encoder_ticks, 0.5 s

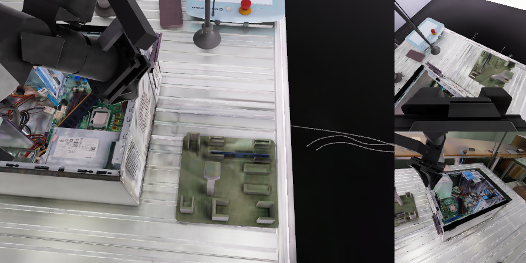R joints 13 101 102 -57 16 31, 415 68 217, 59 -15 -79, -37 -92 -9, 28. Camera 255 -239 676, 34 30 -89, 64 -77 -2
2194,3193,3208,1402,2235,2404,28

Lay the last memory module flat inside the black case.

2091,3225,3232,1468,2250,2433,29
